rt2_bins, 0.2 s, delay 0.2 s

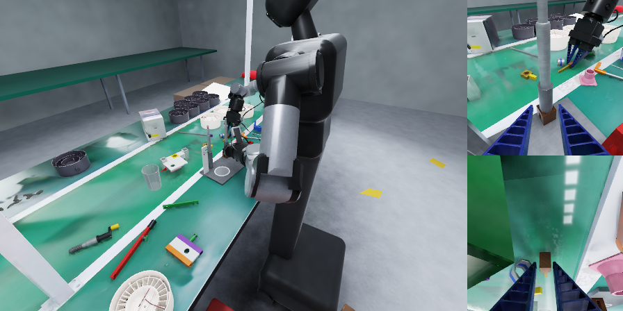R 442 -223 12, 4 41 -91, -100 7 -1, 24. L 291 13 107, 77 -59 -26, -61 -79 0, 35. Camera -163 769 644, 41 -72 -56, -87 -50 0

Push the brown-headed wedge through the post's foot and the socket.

0 128 128 129 128 128 128 255 128 128 128 128 128 128 170
